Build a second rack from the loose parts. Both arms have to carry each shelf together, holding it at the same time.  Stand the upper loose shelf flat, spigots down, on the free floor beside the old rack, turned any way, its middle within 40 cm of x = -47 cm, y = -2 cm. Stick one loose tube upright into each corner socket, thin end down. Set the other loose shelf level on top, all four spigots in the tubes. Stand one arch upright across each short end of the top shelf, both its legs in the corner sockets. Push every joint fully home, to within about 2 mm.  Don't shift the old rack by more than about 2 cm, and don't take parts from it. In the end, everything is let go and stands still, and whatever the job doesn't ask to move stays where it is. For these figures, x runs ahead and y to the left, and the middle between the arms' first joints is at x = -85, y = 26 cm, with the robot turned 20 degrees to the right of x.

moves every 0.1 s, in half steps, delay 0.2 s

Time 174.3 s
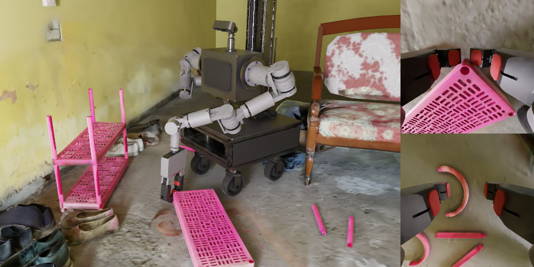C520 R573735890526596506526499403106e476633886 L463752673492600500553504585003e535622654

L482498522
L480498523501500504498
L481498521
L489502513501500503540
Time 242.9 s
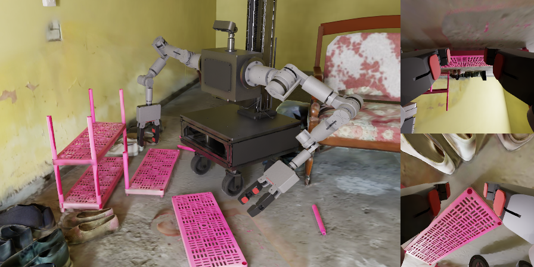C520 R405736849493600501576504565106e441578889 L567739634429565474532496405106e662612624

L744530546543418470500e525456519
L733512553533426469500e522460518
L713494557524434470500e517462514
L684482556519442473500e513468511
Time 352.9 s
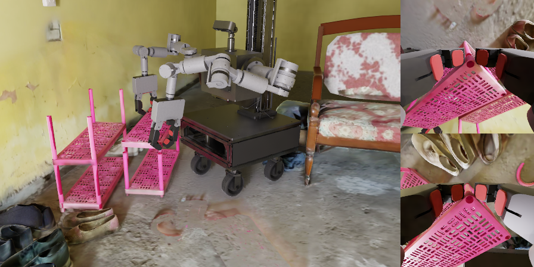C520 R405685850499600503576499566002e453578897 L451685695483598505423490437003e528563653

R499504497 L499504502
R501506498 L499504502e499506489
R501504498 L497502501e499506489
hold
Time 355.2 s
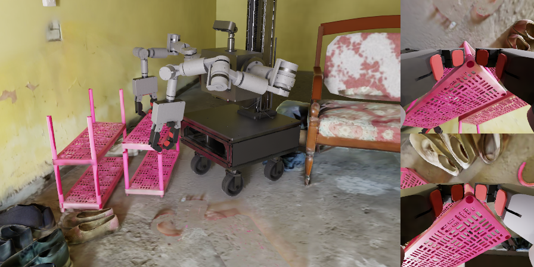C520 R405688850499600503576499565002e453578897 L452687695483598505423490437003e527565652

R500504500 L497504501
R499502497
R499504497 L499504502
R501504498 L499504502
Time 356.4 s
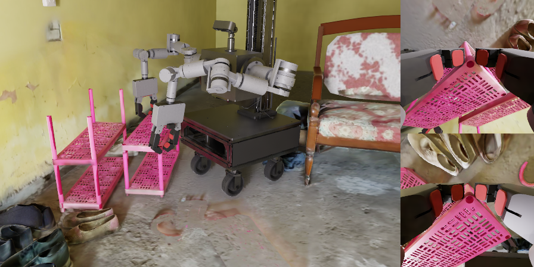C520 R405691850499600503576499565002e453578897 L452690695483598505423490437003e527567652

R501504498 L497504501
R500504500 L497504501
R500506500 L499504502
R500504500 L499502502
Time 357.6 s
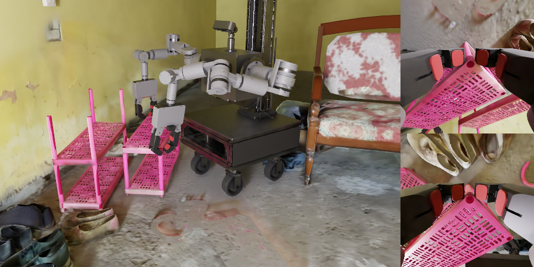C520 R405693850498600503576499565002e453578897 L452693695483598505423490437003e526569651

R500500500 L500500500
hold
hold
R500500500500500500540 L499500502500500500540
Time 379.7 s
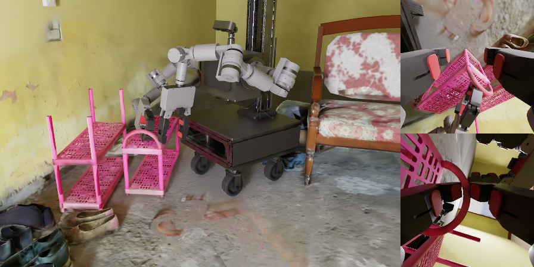C520 R434663699533514406526404495003e434632858 L466664680483598506423491437106e539550632

R500506500
R500506500
R500506500
R500504500
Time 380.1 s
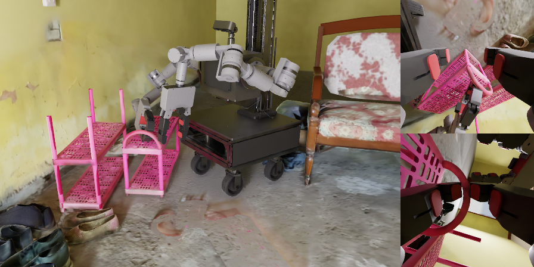C520 R434664699533514406526404495003e434632858 L466664680483598506423491437106e539550632

R500504500
R500504500
R500506500
R502504501
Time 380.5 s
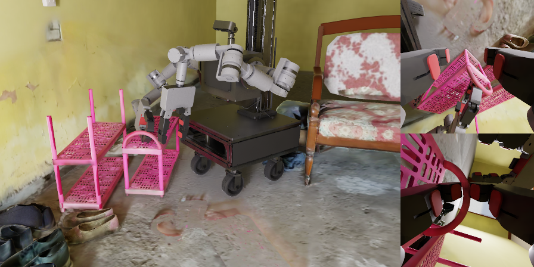C520 R434665699533514406526404495003e435633858 L466664680483598506423491437106e539550632

R500506500
R500506500
R500504500
R500504500
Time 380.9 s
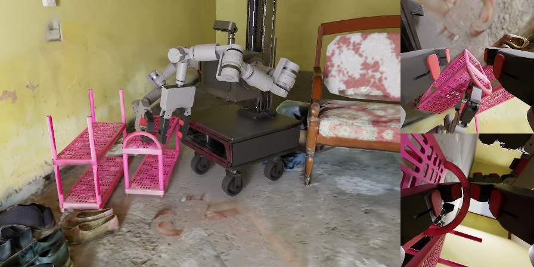C520 R434666699533514406526404495003e435633857 L466664680483598506423491437106e539550632

R500506500
R500506500
R500500500
R500500500
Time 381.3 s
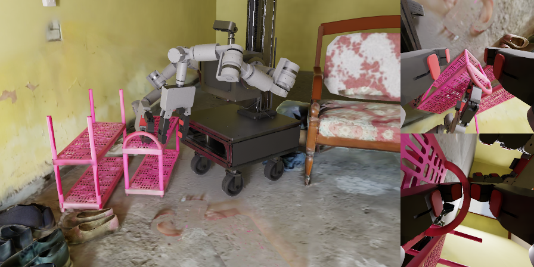C520 R434666699533513406526404495003e435634857 L466664680483598506423491437106e539550632

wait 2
R500500500500500500540
R499500502500500500540
R499500502500500500534
R499500502500500500509
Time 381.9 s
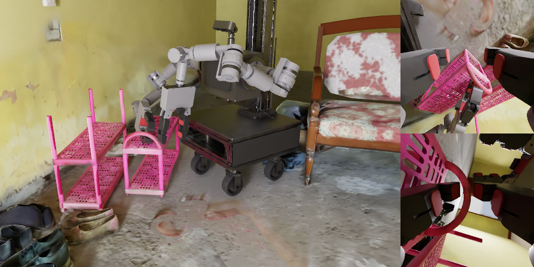C520 R434666699533513406526404495034e435634857 L466664680483598506423491437106e539550632

hold
R499498502500500500505
hold
hold
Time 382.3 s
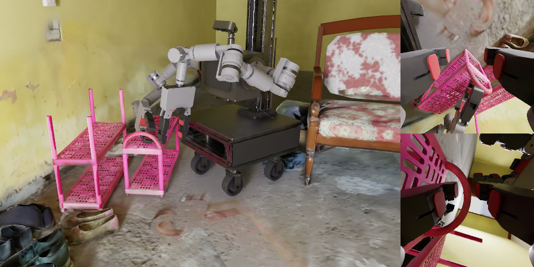C520 R434667699533513406526404495057e435634857 L466664680483598506423491437106e539550632

R493486523500500500507
R486472544
R478464554500500500540
R480462555500500500540
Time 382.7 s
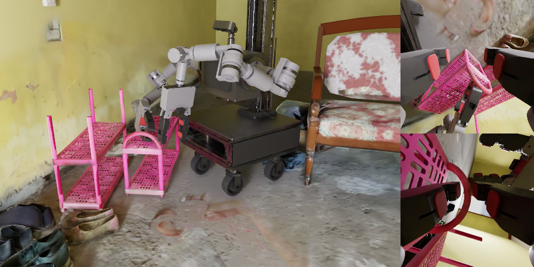C520 R433665702533514406526404495052e435632859 L466664680483598506423491437106e539550632

R488478532500500500528
R497494510501500498512e506502506
Re506508500
hold
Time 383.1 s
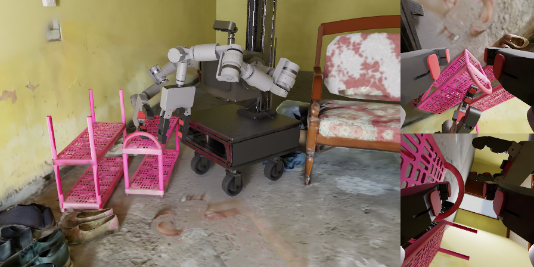C520 R429659711533514406526404495104e434626866 L466664680483598506423491437106e539550632

hold
hold
R506498508501498504500e496490505
R520492528505488518500e487468515
R538488559508474532500e474440523
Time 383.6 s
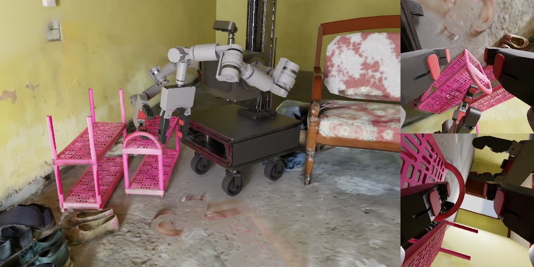C520 R430659711533514407526404495106e434626866 L466664680483598506423491437106e539550632

R547492595514464547500e470412534
R545506634522458556500e478386548
R533526677531458561500e494370557
R510536714539460561500e516362566
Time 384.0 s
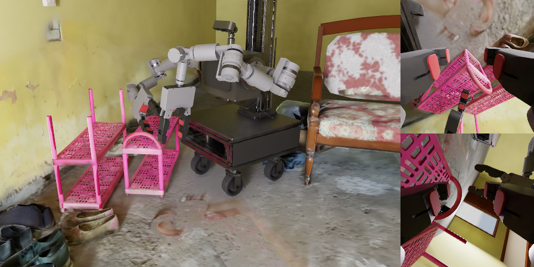C520 R438658726545531416551414496106e431612872 L466664680483598506423491437106e539550632

R490544745546464559500e541364568
R471536762550472554500e566376568
R466522766552480546500e586396566
R469508755550490540500e598418559
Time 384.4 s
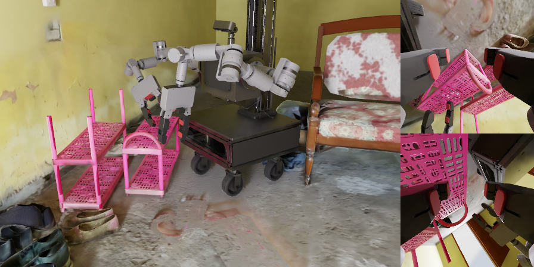C520 R440665772544571445583445494106e436586885 L466664680483598506423491437106e539550632

R484500730545498529500e602440550
R496494692537502521500e593462539
R503492640527504513500e574478526
R505492582515504507500e546490515
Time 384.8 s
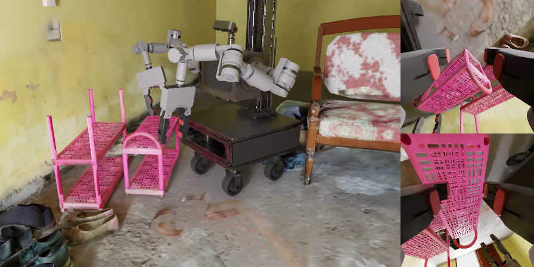C520 R436667822526594477595471486106e454570896 L466664680483598506423491437106e539550632

R502496532505502504500e521498507
R498500506
hold
hold
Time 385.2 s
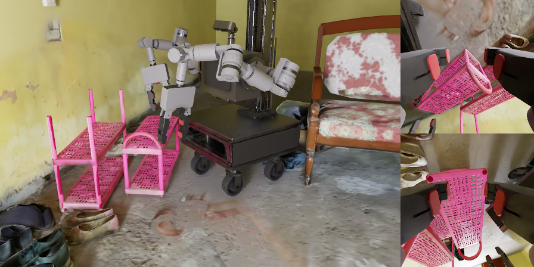C520 R436666837521597486596477482106e462567899 L466664680483598506423491437106e539550632

hold
R497514516504502499500e502498501
R491550560514510496500e504494499
R491594630530520493500e509486499
R510622709545522490500e511478497
R545620782559518488500e513472494
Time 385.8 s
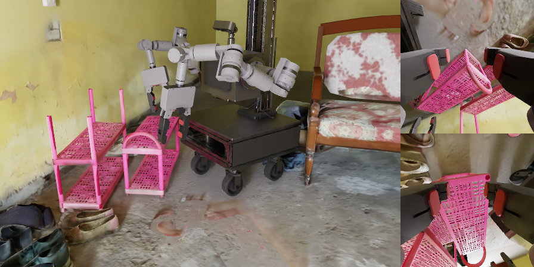C520 R435673846522597492594477476106e463566899 L466664680483598506423491437106e539550632

R584590835566510484500e513466492
R563538708540504488500e506478494
R576504706540498486500e502480492
R604480763550492481500e503474490
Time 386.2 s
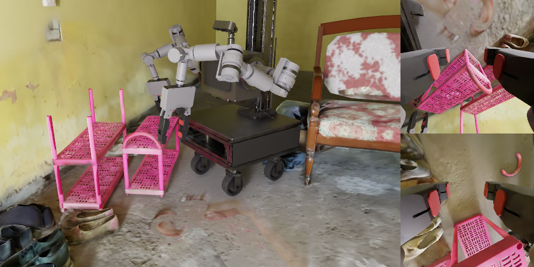C520 R445693901531591527589482457106e465561898 L466664680483598506423491437106e539550632

R614450764552490477500e503472490
R568456659530492485500e500482494
R524480561510496495500e499492496
R503496509
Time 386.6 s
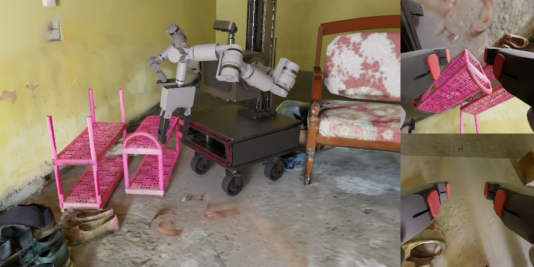C520 R465688948540573555588484456106e466556896 L466664680483598506423491437106e539550632

hold
hold
hold
R502502501501498498500e496502501
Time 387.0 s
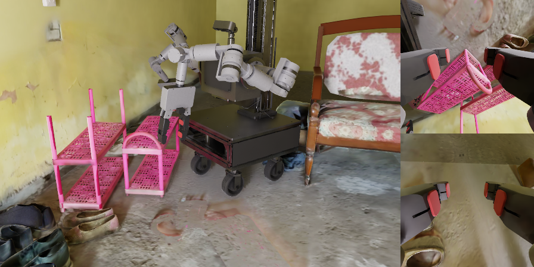C520 R466687952540572557589484457106e466555896 L466664680483598506423491437106e539550632

R508504502500494494500e490506499
R513504506498488487500e485508499
R520506509496482480500e478514497
R526508511496478473500e472518497
R531508514496472467500e465526497
R534510517494466460500e461530496
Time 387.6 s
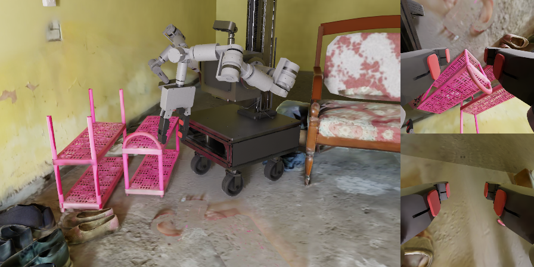C520 R469688953542568560590473466106e462557895 L466664680483598506423491437106e539550632

R537508521491462455500e458534493
R539508521490460448500e455538490
R543506524489456444500e451546488
R540506526486452439500e452550486
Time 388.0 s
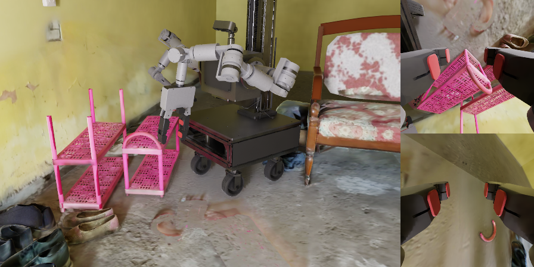C520 R476690957545559567583446491106e454563894 L466664680483598506423491437106e539550632

R539504529486450434500e453556483
R537506529484448427500e454566481
R532506530483446423500e458572480
R529506528482444420500e463574477
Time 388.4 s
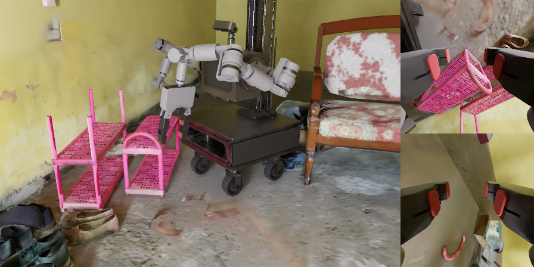C520 R484691962544545578548415522106e445574891 L466664680483598506423491437106e539550632

R525508527480444418500e466578474
R517516520478444413500e470582469
R512524514477442410500e477588467
R514532509477440408500e486592464
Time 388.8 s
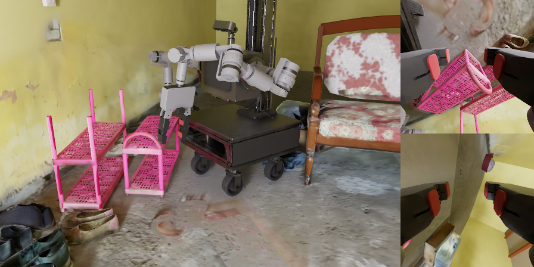C520 R490692968533533588479411541106e437590886 L466664680483598506423491437106e539550632

R514538502478440407500e495596463
R517548493476442406500e504594461
R520556485476440406500e511590459
R527564475474440405500e520592458
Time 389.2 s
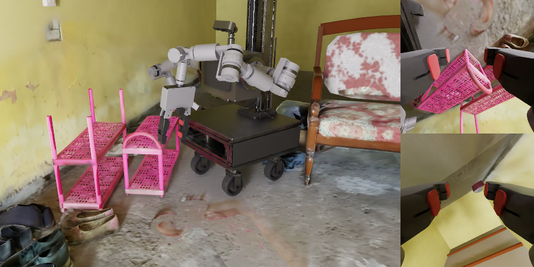C520 R493699970515532593415456529106e435609879 L466664680483598506423491437106e539550632

R535572463473440407500e527590456
R544574455473440409500e536586455
R556578445472440411500e544584455
R567578436473440415500e552580456
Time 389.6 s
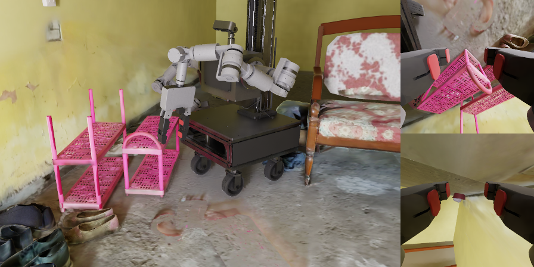C520 R499712964500545590404524488106e440628870 L466664680483598506423491437106e539550632

R579578425470440419500e559574456
R591574420469442422500e561566455
R599566415469444427500e563560455
R608558409468446431500e565552456
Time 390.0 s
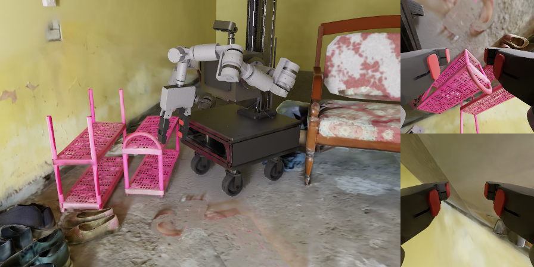C520 R514728950497564577448565444106e450643861 L466664680483598506423491437106e539550632

R611550406466448436500e564546458
R615540405466450443500e566540458
R618530404467452447500e566534460
R615520407467458452500e559526462
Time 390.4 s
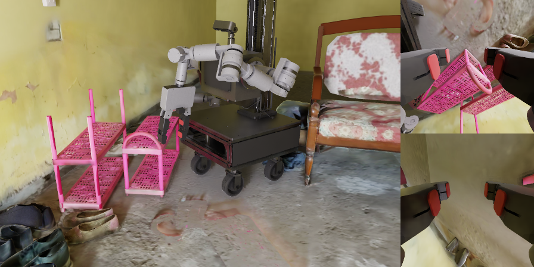C520 R536740931505580560508560420106e462654852 L466664680483598506423491437106e539550632

R609514411468462456500e552522464
R600506419470466463500e550516468
R592498425473470468500e547514471
R581494434475474473500e540510475
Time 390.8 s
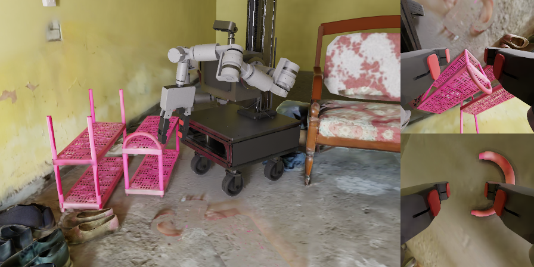C520 R559743913518588543549530418106e474659844 L466664680483598506423491437106e539550632

R567494442478480478500e534506480
R555494455482484484500e526504483
R538496466487488487500e519502487
R523496482494494494500e509502492
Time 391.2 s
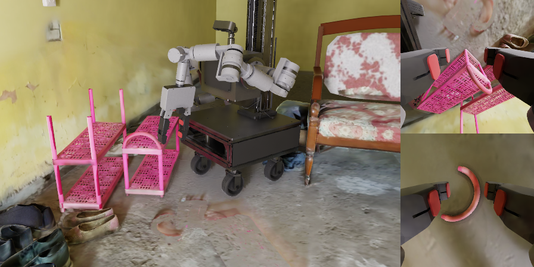C520 R575742900528590532566506425106e482661840 L466664680483598506423491437106e539550632

R508498494e505500497
hold
hold
hold
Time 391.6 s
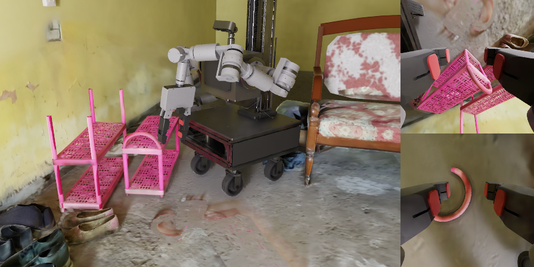C520 R579741897530591529569500428106e485661838 L466664680483598506423491437106e539550632

hold
R503522499e495500496
R508562496e489500490
R508572494e489500488
R504538495e492500493
R501508498
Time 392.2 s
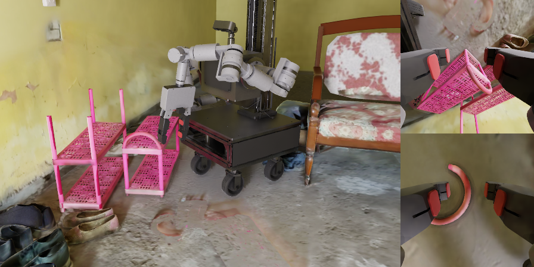C520 R580749896530591529570500428106e484661838 L466664680483598506423491437106e539550632

hold
hold
hold
R502500501
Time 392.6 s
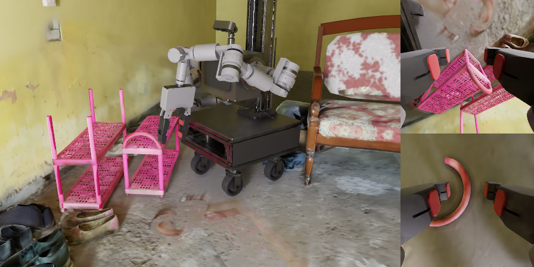C520 R580753896530591529570500428106e484661837 L466664680483598506423491437106e539550632

R502502501
R500504500
R500504500
R500504500
hold
R500504500
R500504500
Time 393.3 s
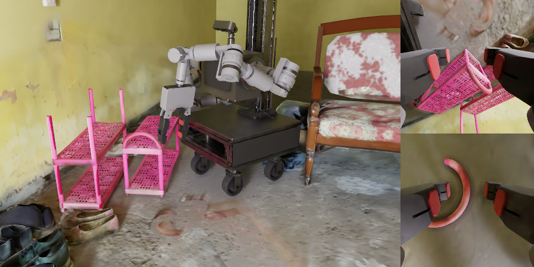C520 R580753896531591529570500428106e484661837 L466664680483598506423491437106e539550632

R500504500
R500504500
hold
R500502500
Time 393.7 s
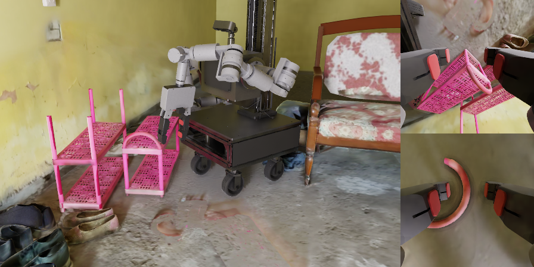C520 R580753896531591529570500428106e484661837 L466664680483598506423491437106e539550632

R500504500
R500504500
R500504500
R500504500
